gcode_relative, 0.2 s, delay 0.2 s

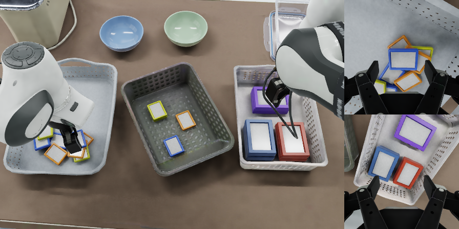R 453 -238 170, 0 -1 -100, 47 -88 1, 77. L 372 287 55, 3 1 -100, -91 -41 -3, 75. Camera 11 -2 858, 48 4 -88, 8 -100 -1

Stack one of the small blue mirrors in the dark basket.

T2 G91 G1 X0.8 Y-0.6 Z-6.1 A0.0 B0.0 C0.0 S76.0
